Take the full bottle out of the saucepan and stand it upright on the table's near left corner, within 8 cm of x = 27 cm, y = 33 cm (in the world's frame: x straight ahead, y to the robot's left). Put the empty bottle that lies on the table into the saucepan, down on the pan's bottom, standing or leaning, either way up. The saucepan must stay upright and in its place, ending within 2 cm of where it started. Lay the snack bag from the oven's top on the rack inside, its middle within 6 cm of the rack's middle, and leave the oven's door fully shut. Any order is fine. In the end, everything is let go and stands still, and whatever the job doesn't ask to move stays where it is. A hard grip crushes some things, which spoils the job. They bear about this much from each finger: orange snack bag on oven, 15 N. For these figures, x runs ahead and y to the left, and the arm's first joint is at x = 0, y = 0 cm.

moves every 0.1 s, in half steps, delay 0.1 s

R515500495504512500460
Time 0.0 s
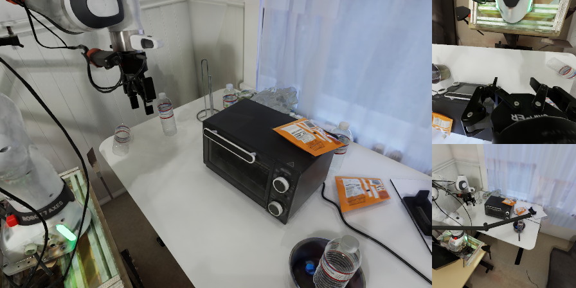C538 R439591405500597477432516571087e365481337

R531500486506524499460
R561498474513544500460
R585498464518562500460
R606498457522576500465
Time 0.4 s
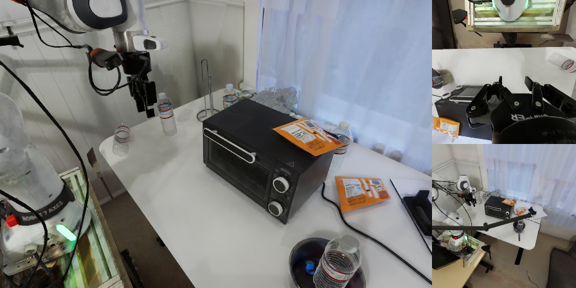C538 R444591402498598480441515579060e366481337

R617498456527586500475
R622496458527590500484
R625494459528592502494
R628496460526592503500
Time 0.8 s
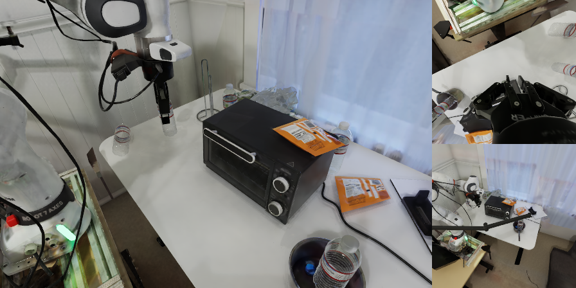C538 R460591394494600495479504598030e369480340

R630498461526592503500
R637510460525592505500
R640522458525592510500
R638538459521584514500
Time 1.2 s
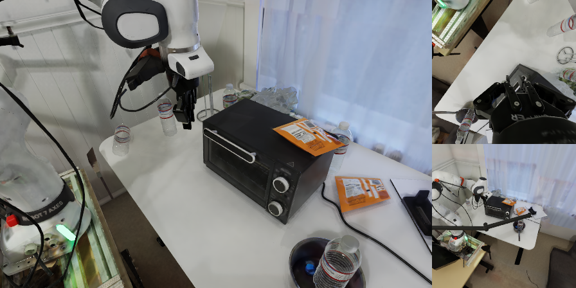C538 R477591387495599512524490596030e377478343

R638552459519578520500
R636562462515572521500
R635568465516568523500
R603550477511546517500
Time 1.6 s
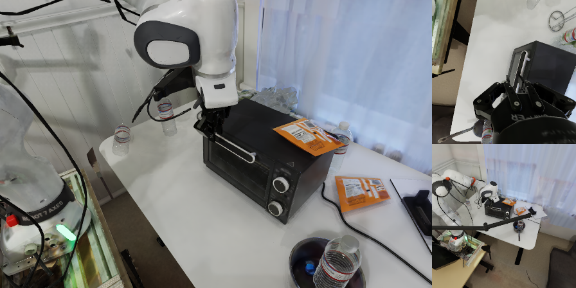C538 R495597380494597524560485578030e393478347

R569532490505528511500
R541512502503514505500
R522496509502508504500
R513488509503506501500
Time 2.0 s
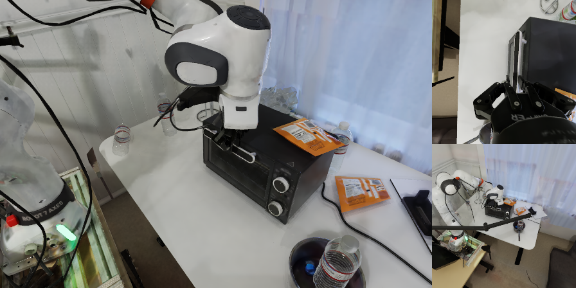C538 R504604377492596527571487569030e406481349

R508488507
R505492506
R500496504
hold
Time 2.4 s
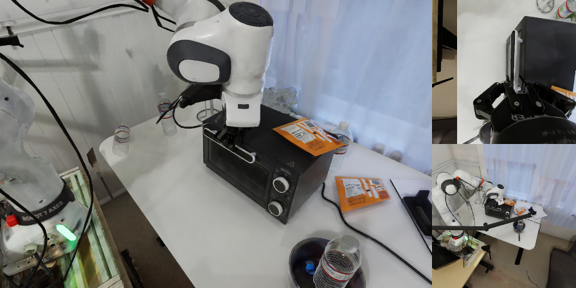C538 R506603377493596528573486567030e407481349

R496500502
hold
hold
hold
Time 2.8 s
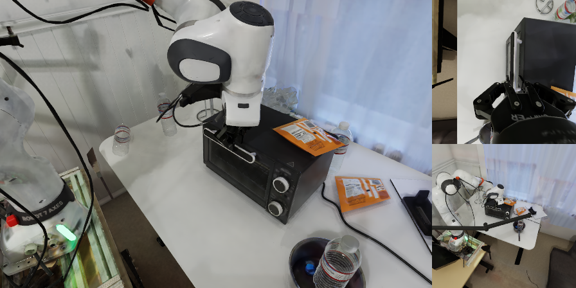C538 R505602378493596528573486567030e407481349

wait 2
R501512502
R500520504
R502528508
R503534510
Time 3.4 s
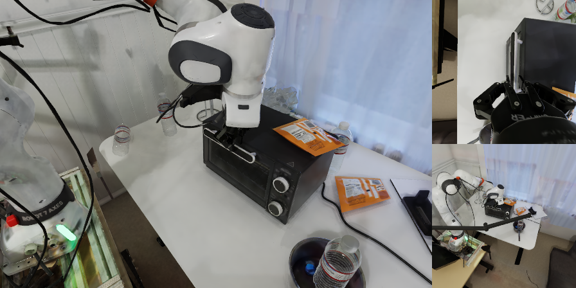C538 R505603378492596528573487567030e407481349

R505536511
R509538509
R494532492507498487492
R480528474512498480492
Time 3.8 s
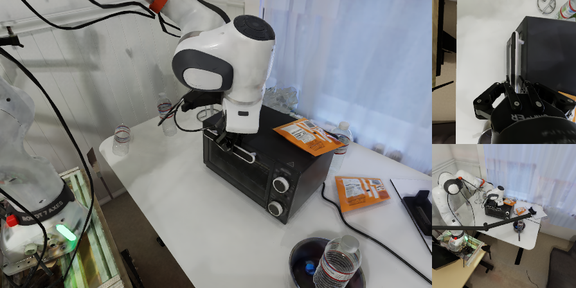C538 R504608380490595529574488566029e410482350

R458528452520498469494
R437530433524500463500
R421534424527500460500
R412536419526500458500
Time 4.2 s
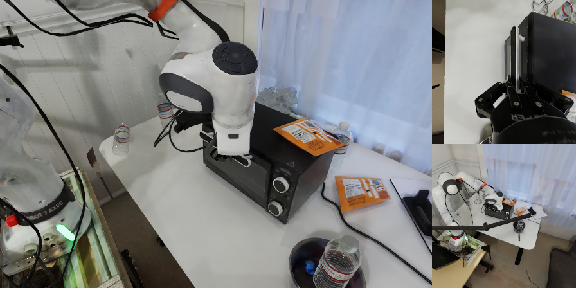C538 R502613377500591541572471563022e409481349

R412542424523500457500
R415548426523500457500
R420556431521498458500
R426562434520498461500
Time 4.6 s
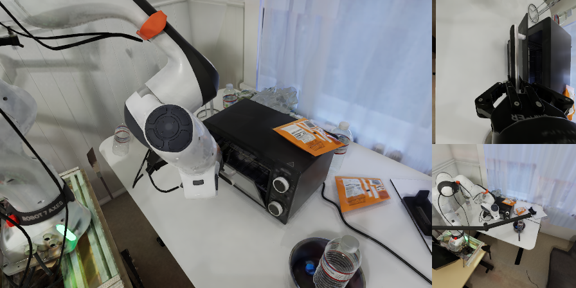C538 R492620368518581556565448555022e405480345

R433570442523498461500
R441580449524498463500
R450586454523498466500
R455592460520498469500
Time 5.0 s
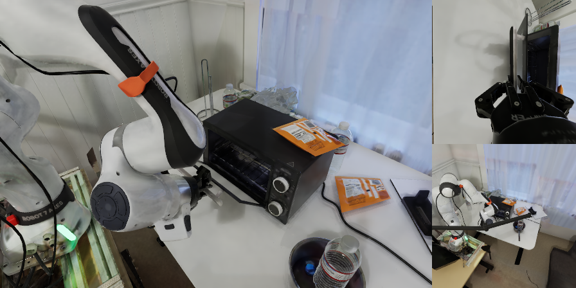C538 R484628361533566567553428545022e411483342

R463588467516498474500
R471582474513498478500
R478576480511498481500
R482570482512498483500
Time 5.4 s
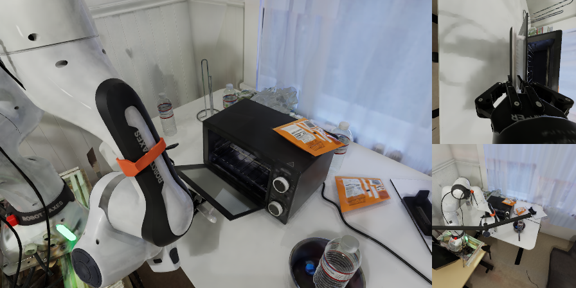C538 R480637357541554574543417536022e426490339

R479546477507498487500
R477524469504498494500
R475506463
R471488461
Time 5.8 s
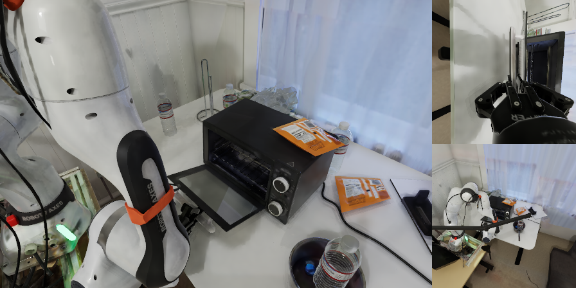C538 R478645354545546577537412531022e439499335

R471484470
R474486480
R477486489
R478488496
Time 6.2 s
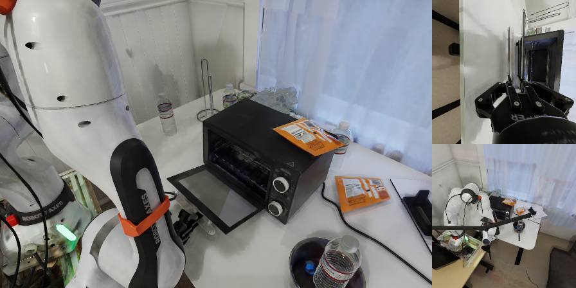C538 R478645351546545576536412531022e439500333

R478488496
R478488496
R479488497
R485488501
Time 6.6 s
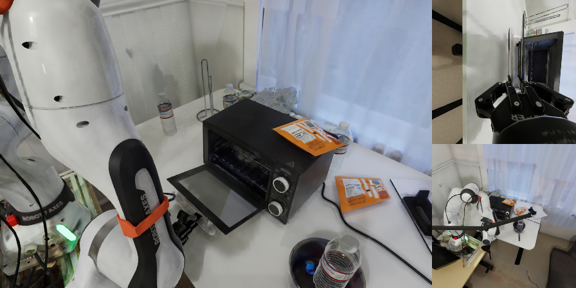C538 R477645350545546577536412531022e439500333

R488490504
R491494505
R492502502
R495508498
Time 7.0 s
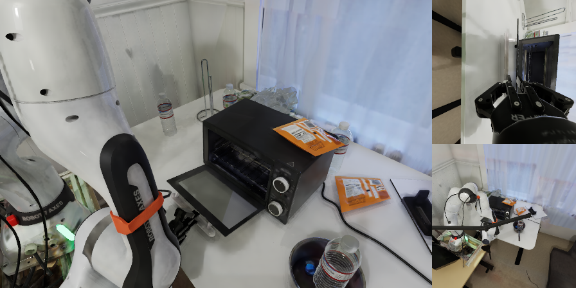C538 R475642350545545577535412531022e437498333

R495512496
R497512495
R500510496
R501508497
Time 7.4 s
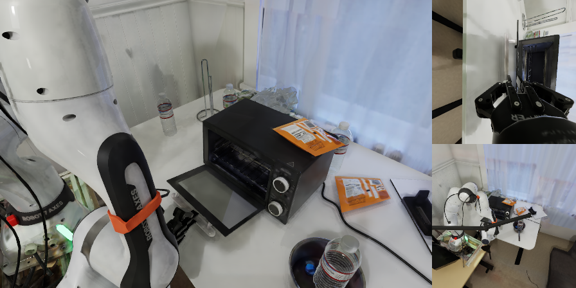C538 R475643350545546577535412531022e436498333

R502508499
R502506499
R503506501
R503506501
R503506501
R503506501
R503504501
R503504501
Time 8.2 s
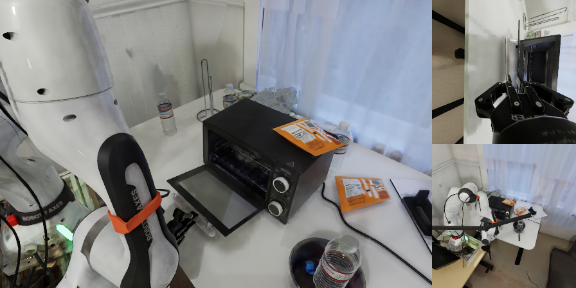C538 R475643350544546577536412532022e436498333

hold
hold
hold
hold
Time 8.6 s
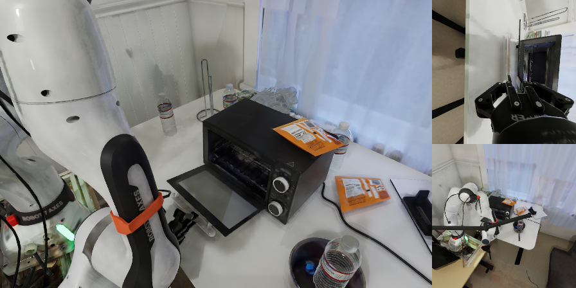C538 R475644350544546577536412532022e437498333

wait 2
R498466496
R497434495
R502392486493502504500
R506356481486502507500
R527344477465500520533
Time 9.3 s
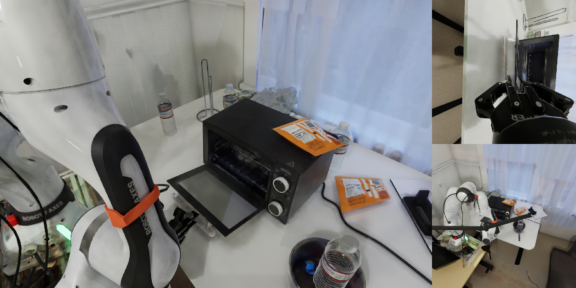C538 R475641349543547577536413533022e434496333

R545344482447500529533
R560354485435500535530
R566366489427500537520
R566384484423500539512
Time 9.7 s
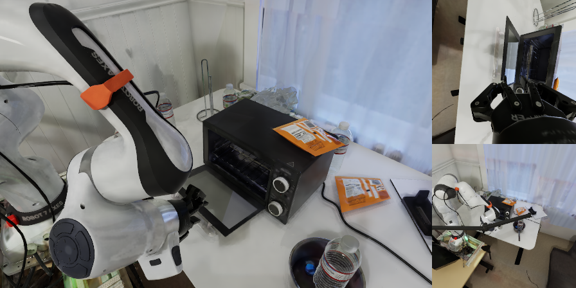C538 R483621342530574561548433557047e403481338

R563404475422500540500
R550436475441502530500
R558438464437502534500
R562438455430502540500
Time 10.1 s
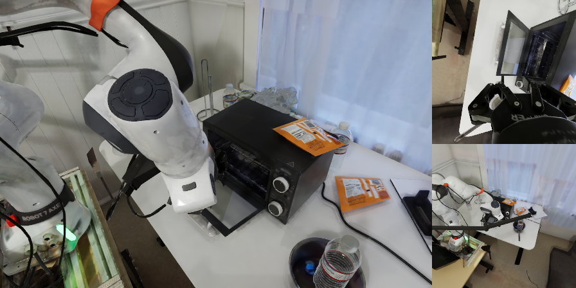C538 R493607340515594532554465577055e390478342

R581434443429500545500
R600432436427500546500
R626450420441498539500
R643470411455496532500
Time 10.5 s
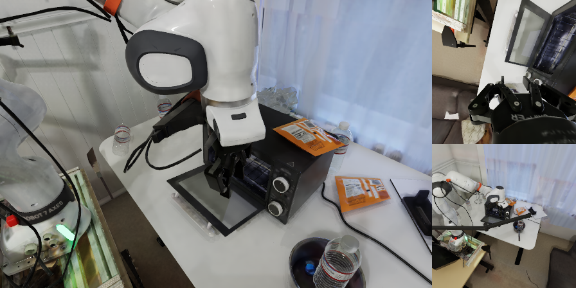C538 R502597336500600500555500584055e395478345

R654496406480494519500
R655514403496492511500
R651524405511488504500
R647526410520486499500
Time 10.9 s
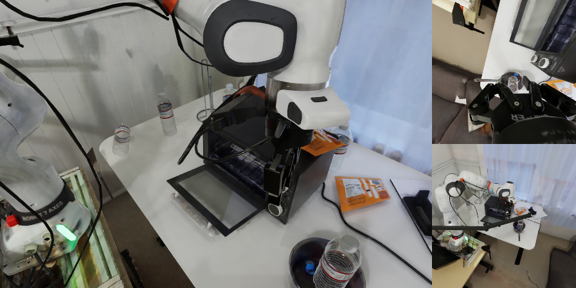C538 R524592325494599485551516584055e416484344

R647524419525484496500
R650524424528482493500
R609518449521486496500
R567514473514492502500
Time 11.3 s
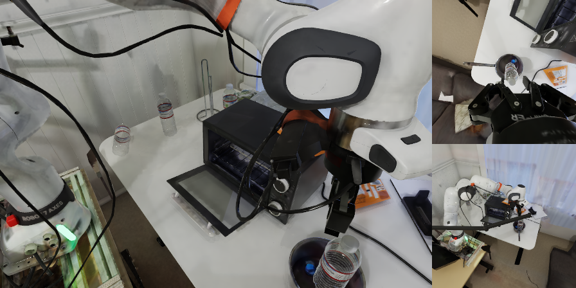C538 R547596310501600495545504589055e433494338

R529508496509494504500
R510500511505496506500
R499494512505498506500
R495494507504498507500
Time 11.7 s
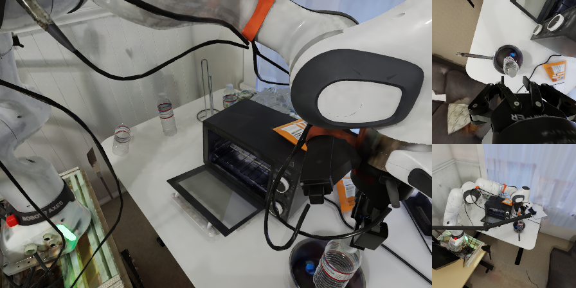C538 R554598308502600498542500591055e439500335

R495496503503498505500
R496502500
R497506499
R498506496
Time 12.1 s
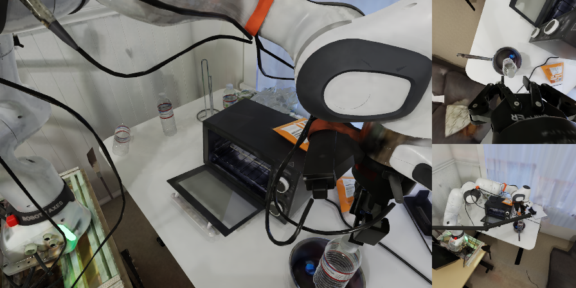C538 R553597309500600500541500591055e440500335

R498504496
hold
hold
hold
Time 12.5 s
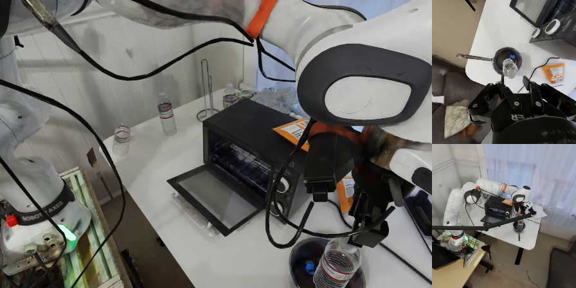C538 R553598309500600500542500591055e440501335

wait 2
R500518500
R502538499
R503554501
R504564500
R506564499
R506560499
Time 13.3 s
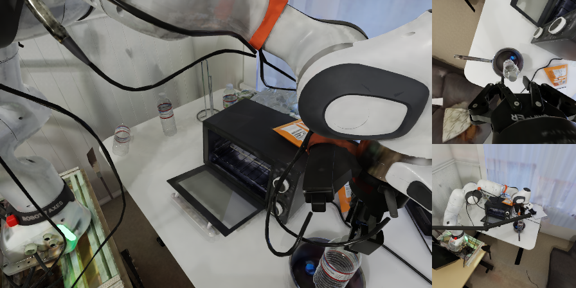C538 R553604308498600500542501591055e442503334

R504542500
R504524500
R503512501499500494460
R503504501499500494460
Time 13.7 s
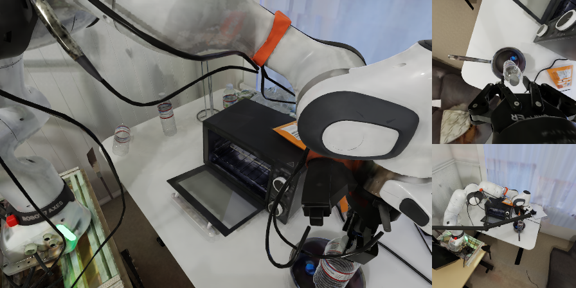C538 R553610308497600501542501591053e444505334

R503504501500500496460
R501504502498500496460
R498504501498500496467
R498504501498500496471
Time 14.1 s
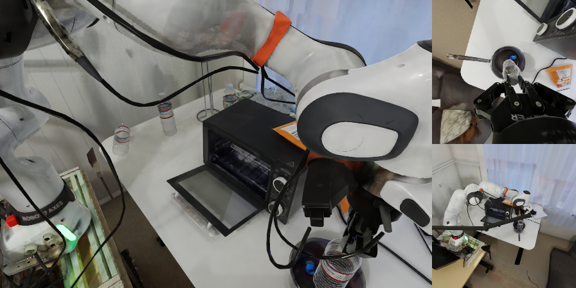C538 R554610308499600501542500591029e444505334

R496504502499500498471
R495504503500500500471
R496504502
R496504502
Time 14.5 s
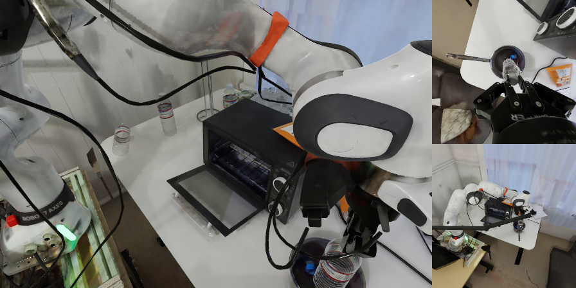C538 R554610308500600500542500591029e443504334

R498504501
R497504499
R497478499
R497454499
R497422499
R496390500
R489356496
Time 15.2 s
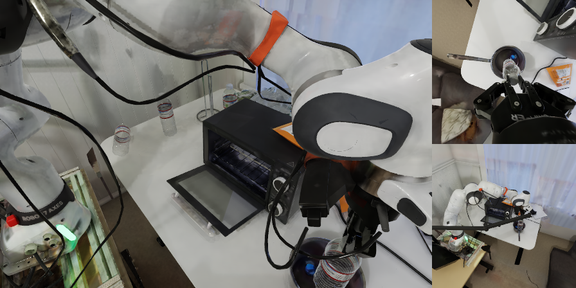C538 R553608308500600500542500591029e443503334

R484334490
R472326481
R460328473
R467368479
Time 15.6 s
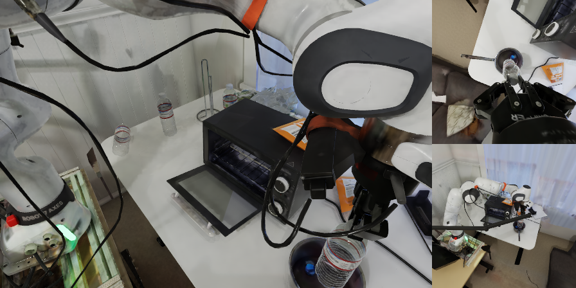C538 R551591306500600500542500591029e438498335

R478408487
R491444496
R498464501
R498470501
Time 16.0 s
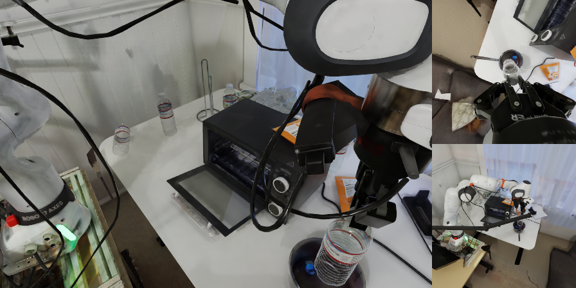C538 R547581304500600500542500591029e433495335

R502468499
R504470498
R504478500
R503488501
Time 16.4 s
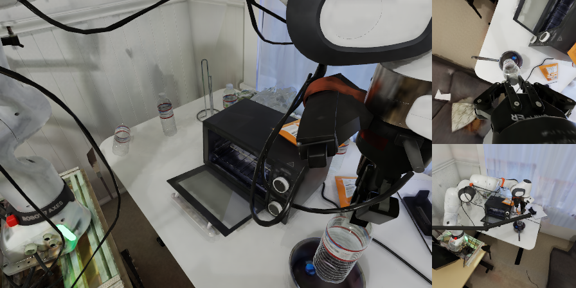C538 R547578304499600500542500591029e433495335

hold
hold
R500506500
R500504500
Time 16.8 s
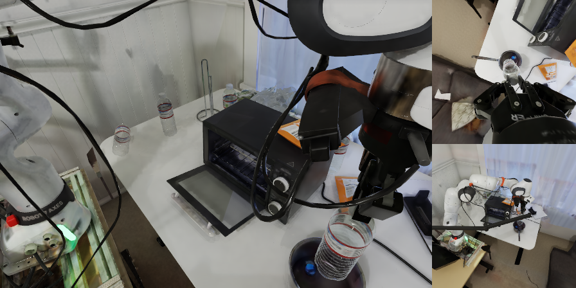C538 R547577304500600501542500591029e433494335

R500504500
R500504500
R500504500
R500504500
R500504500
R500504500
R500504500
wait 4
R478502523499492498490
R453504544499482498490
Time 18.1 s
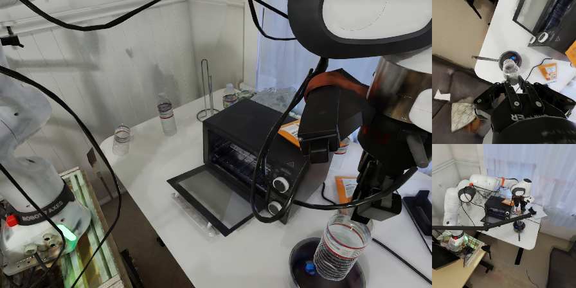C538 R547578304499600501541500591029e432494335

R414506582499468498490
R380502608498458496490
R356500627495450496490
R343498636495448496490
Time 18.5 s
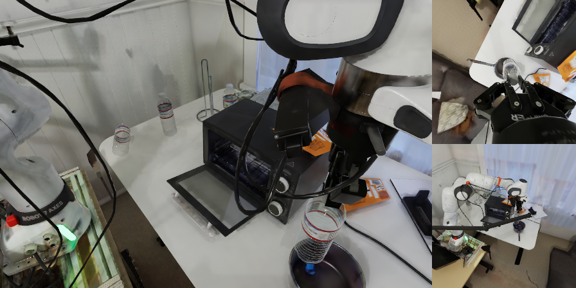C538 R539580316498600503528498596029e425489338

R338500636495446494490
R341504633495446494490
R349508631495446494490
R355510630495446494490
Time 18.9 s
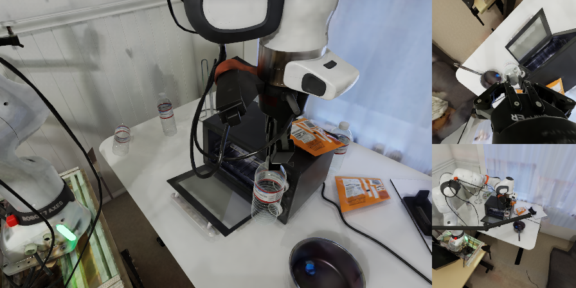C538 R519581338497600502502498600029e407481345

R364510630495446491490
R371508631497446490490
R375506633500448491490
R377506634502448490490
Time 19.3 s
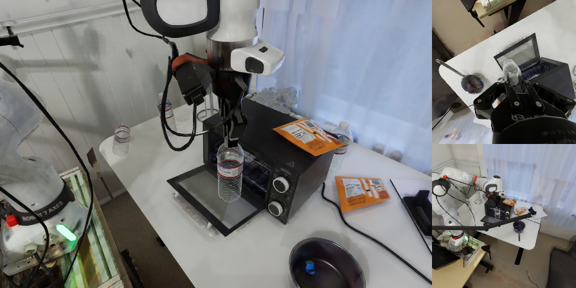C538 R500584360496600500475499597029e390478349

R380506635503448492490
R382506634503448492490
R384506633503448492490
R388506633503450492490
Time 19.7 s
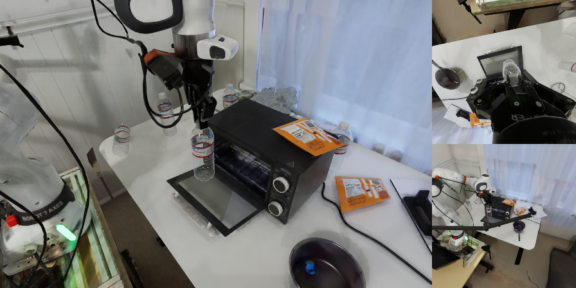C538 R482586382496600499450499587029e377478350

R392506631504450491490
R395506629505452493490
R402510621505456493490
R412514614505460493490
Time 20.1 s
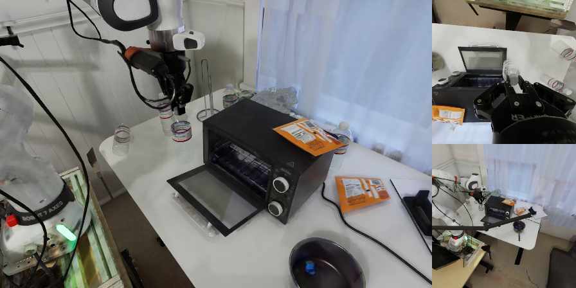C538 R467588401497600498432499573029e370479349

R423520604504468494490
R432524595504472495490
R440528589504478495490
R445534586505484497490
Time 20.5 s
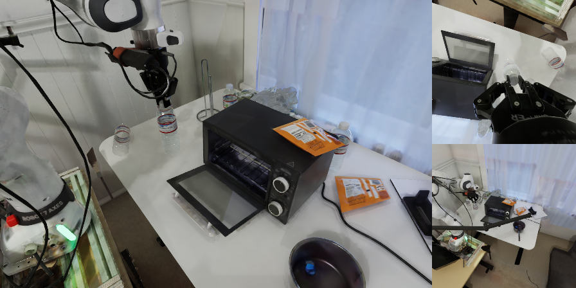C538 R451591419499600498418500557029e369479348

R453542580505488497490
R457548574504490498490
R470556556504494498490
R482562540
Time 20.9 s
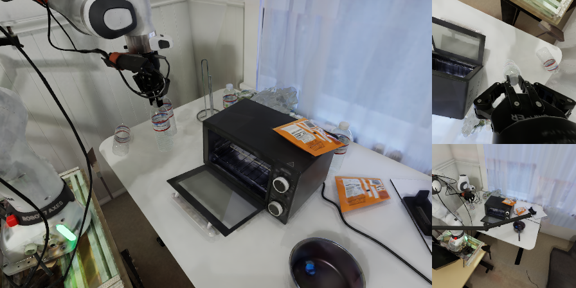C538 R443597430499600498414500550029e372479351

R497564524
R505562513
R508552507
R511542504
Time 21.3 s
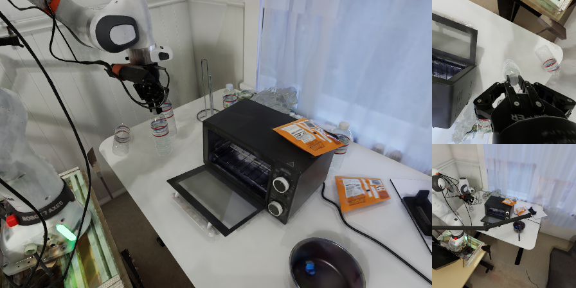C538 R440607433498600499413498550029e379478355

R513524503
R513510503
R512504501502500495523
R511504499500500496523
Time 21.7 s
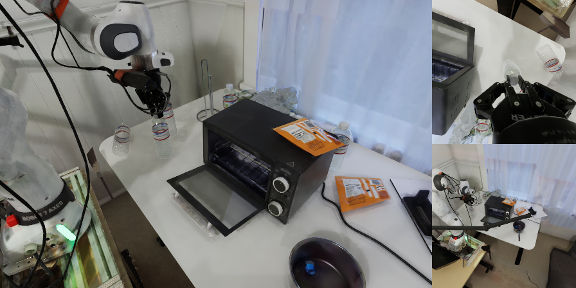C538 R440610434498600500413498550029e382478356

R510504497500500496523
R506504495499500498516
R502506495499500498507
R500506496
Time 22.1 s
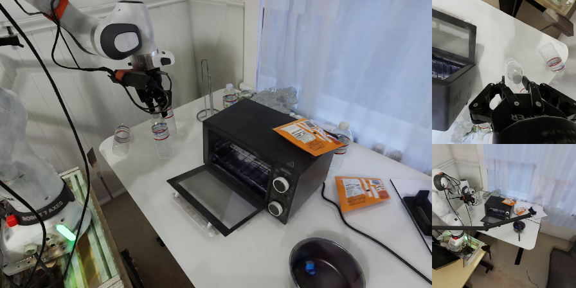C538 R442610435500600500413500550052e382478356

R498506496
R498504496
R498504496
R499504498
hold
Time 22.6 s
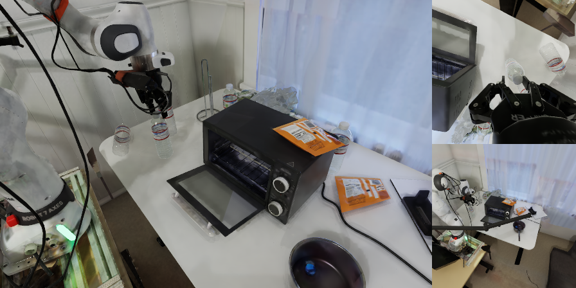C538 R442611434500600500413500550052e382478357

hold
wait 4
R500466500
R500432500
R471408513496488502536
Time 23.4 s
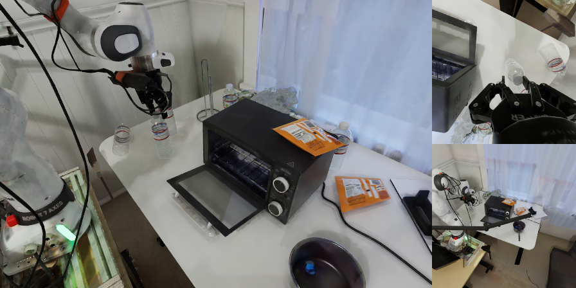C538 R442611434500600500413500550052e382478356

R438392525492476502536
R386414545488458504533
R344442559485444505524
R321470566480434505515
